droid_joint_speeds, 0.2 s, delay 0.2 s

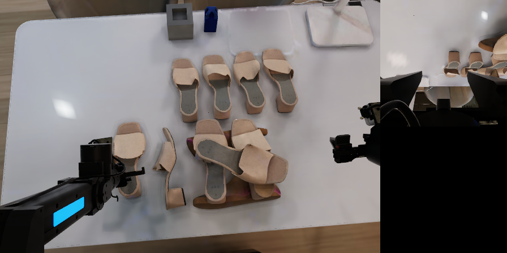R joints -20 95 46 -9 -10 -17, 361 -352 207, 53 0 -85, 1 100 1, 75. L joints -4 123 50 3 0 -7, 368 231 82, 31 0 -95, -4 100 -1, 0. Camera 233 45 804, 32 -4 -95, -11 -99 0

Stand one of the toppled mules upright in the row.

[0.00, 0.00, 0.00, 0.00, 0.00, 0.00, 0.09, -0.34, 0.00, -0.54, 0.86, -0.33, -0.57, 0.23]
